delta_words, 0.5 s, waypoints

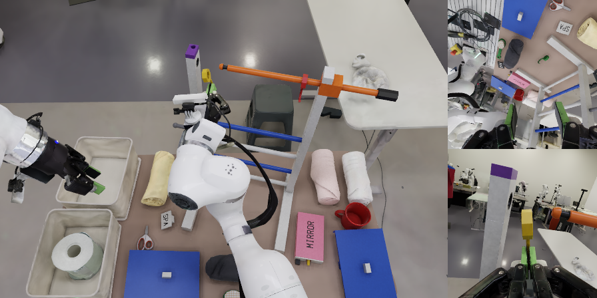R -37 691 647, 16 1 99, 95 -28 -15, 5. L -311 740 390, 50 87 0, -43 25 86, 55. Camera 1233, 0 84 55, 100 0 0

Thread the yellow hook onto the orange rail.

R left 3 up 9 away 18 tipaway 3 cw 3 tipleft 11 close 5 L tipaway 0 close 1
